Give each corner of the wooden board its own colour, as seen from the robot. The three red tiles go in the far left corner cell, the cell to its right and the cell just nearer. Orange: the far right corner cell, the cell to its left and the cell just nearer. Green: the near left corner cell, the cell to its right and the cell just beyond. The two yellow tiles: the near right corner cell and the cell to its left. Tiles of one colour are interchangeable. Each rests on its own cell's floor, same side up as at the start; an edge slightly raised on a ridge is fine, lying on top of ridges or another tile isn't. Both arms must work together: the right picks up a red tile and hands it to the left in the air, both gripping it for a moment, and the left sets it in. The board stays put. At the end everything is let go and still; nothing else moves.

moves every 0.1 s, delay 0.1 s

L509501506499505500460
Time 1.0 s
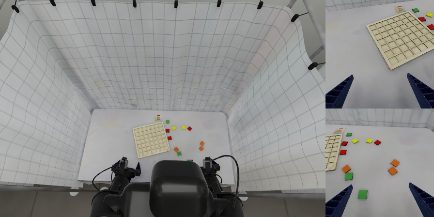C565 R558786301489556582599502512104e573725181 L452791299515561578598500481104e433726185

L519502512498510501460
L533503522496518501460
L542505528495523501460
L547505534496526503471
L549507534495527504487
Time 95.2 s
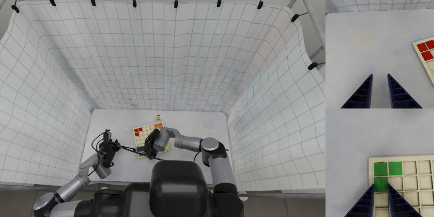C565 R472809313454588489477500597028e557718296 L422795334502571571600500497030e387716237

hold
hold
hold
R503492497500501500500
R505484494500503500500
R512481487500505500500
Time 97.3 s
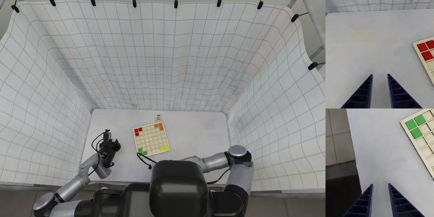C565 R496796282454588509522501598030e589721287 L422795334502571571600500497030e387716237

hold
hold
hold
hold
hold
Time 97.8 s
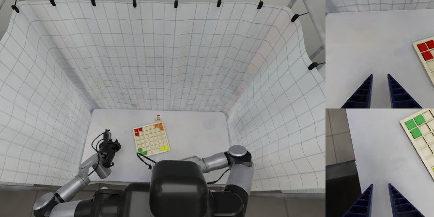C565 R496796282454588509522501598030e589721287 L422795334502571571600500497030e387716237

hold
hold
hold
hold
hold
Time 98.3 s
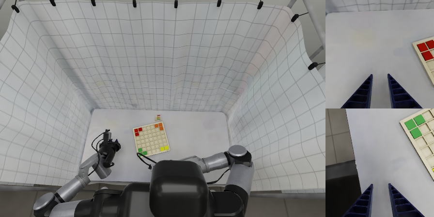C565 R496796282454588509522501598030e589721287 L422795334502571571600500497030e387716237

done
